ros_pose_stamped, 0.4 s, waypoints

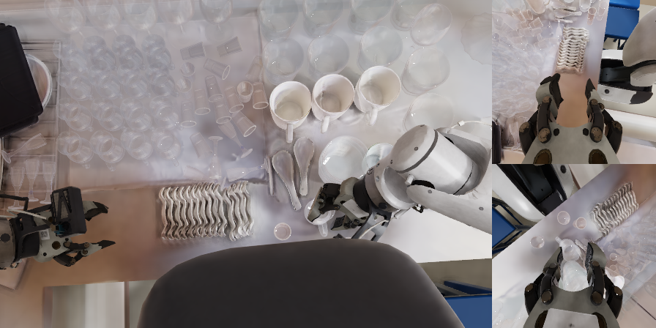R 253 -130 131, -19 49 -85, 57 76 31, 45. L 255 249 166, 14 -75 -64, -98 -19 0, 44. Camera 187 12 954, 20 -1 -98, -6 -100 0
right_pose: {position: {x: 0.2533, y: -0.1297, z: 0.1306}, orientation: {x: -0.272, y: -0.923, z: -0.216, w: 0.165}}
right_gripper: {position: 0.0445}
left_pose: {position: {x: 0.2555, y: 0.2486, z: 0.1662}, orientation: {x: 0.698, y: -0.577, z: 0.325, w: 0.272}}
left_gripper: {position: 0.0436}

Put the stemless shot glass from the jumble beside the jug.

right_pose: {position: {x: 0.3144, y: -0.0362, z: 0.1397}, orientation: {x: -0.076, y: -0.984, z: -0.157, w: 0.032}}
right_gripper: {position: 0.0391}
left_gripper: {position: 0.0437}
